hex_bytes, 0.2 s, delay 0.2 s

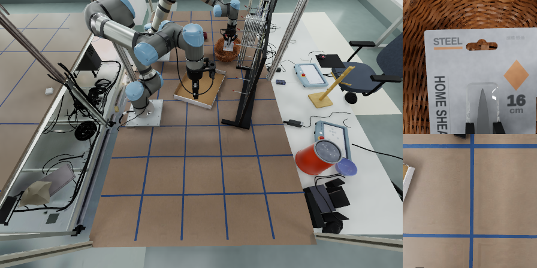R -35 640 608, 0 100 0, 2 0 -100, 88. L 243 886 1440, -1 100 1, -99 -2 17, 16. Camera 997, -1 87 48, 100 1 0

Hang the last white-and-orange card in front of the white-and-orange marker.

80080080080080080000183C8057AB86B809798FFF
